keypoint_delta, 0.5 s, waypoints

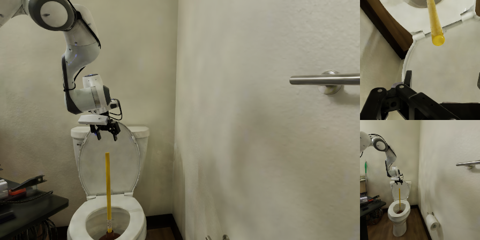R -363 274 1152, 10 93 34, -98 2 22, 88. Camera 1071, 0 14 99, 100 -3 0

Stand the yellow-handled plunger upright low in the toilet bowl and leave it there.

R496495492499503491500504494
